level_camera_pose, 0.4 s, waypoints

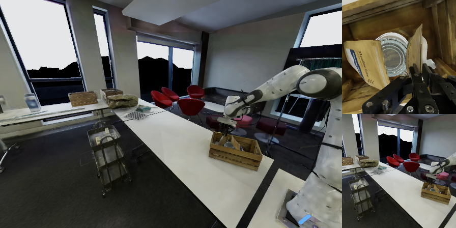R 470 531 866, -1 100 0, -77 -1 63, 11. Camera 703, 0 37 93, 100 -1 0
R618633467499600500423499563011

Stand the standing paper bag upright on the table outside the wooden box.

R610599465500600500423500563000
